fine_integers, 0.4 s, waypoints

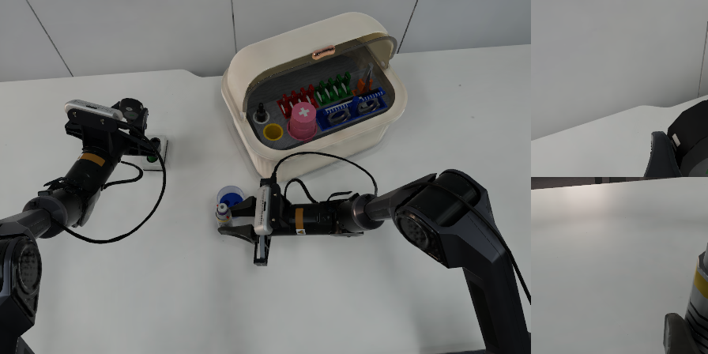R 317 83 81, 17 95 -27, 98 -18 -1, 29. L 508 237 190, 91 -32 -27, -35 -93 -7, 42. Camera 9 43 896, 43 -5 -90, -11 -99 0
31744,8263,8088,-15558,-12927,-11761,2882,50791,23725,19037,23265,-4851,17912,4198

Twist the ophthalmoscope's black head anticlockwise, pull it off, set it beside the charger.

31749,8257,8069,-15567,-12931,-11757,1874,54342,30963,10775,23504,-4297,17258,2952
